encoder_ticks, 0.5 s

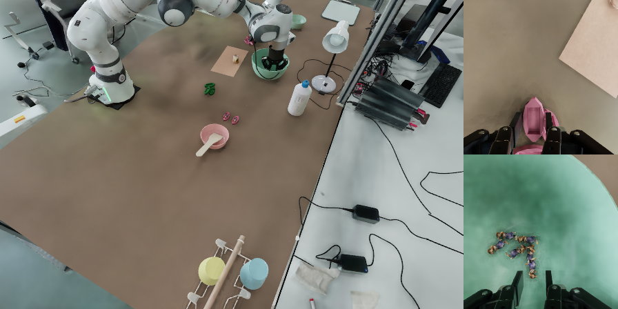R joints 25 57 19 -70 -12 131 -68, 598 -20 50, 0 16 -99, 93 36 6, 31. L joints -15 22 -15 -137 -29 147 48, 368 245 22, -28 -26 -92, -72 -58 38, 32. Camera 861 -1142 883, -21 53 -82, 89 45 6
2336,2696,2269,1247,1913,3539,1278,31,1876,2297,1874,491,1719,3726,2589,32

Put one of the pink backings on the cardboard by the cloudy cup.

2329,2689,2275,1233,1912,3543,1279,31,1884,2298,1868,493,1721,3723,2589,32
